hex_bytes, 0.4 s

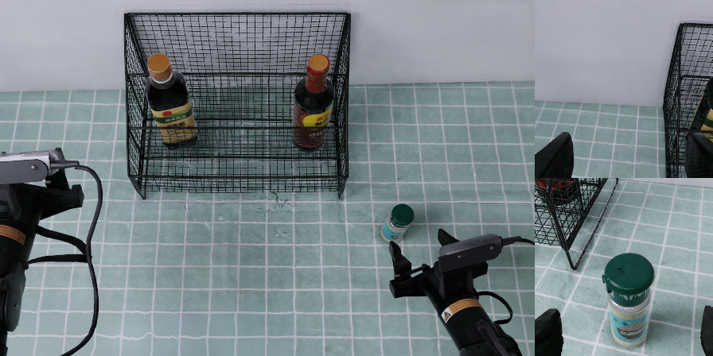R 232 911 262, -22 50 84, 97 1 25, 73. L -291 694 305, -7 46 89, 100 0 8, 59. Camera 1033, 0 93 38, 100 0 0

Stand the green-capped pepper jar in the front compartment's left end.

80680180180080080046A8047FD804800800800665
